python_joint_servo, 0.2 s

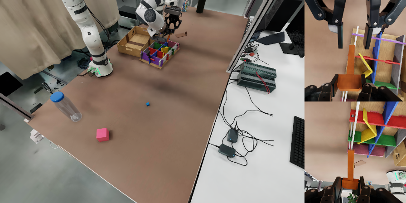R joints 49 -7 -20 -138 67 136 64, 425 -153 286, -1 76 -65, -100 -6 -6, 40. L joints -47 30 -7 -82 -8 120 36, 426 -80 270, -5 -22 -97, -99 -8 7, 44. Camera 852 -1152 858, -30 50 -81, 88 48 -2
right.servo_j([0.852, -0.124, -0.357, -2.402, 1.175, 2.376, 1.119])
right.gripper.move(0.040)
left.servo_j([-0.825, 0.516, -0.118, -1.434, -0.138, 2.095, 0.630])
left.gripper.move(0.044)

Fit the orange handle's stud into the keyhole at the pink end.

right.servo_j([0.869, -0.150, -0.298, -2.406, 1.072, 2.462, 1.178])
left.servo_j([-0.695, 0.403, -0.152, -1.621, -0.376, 2.100, 0.651])
left.gripper.move(0.005)
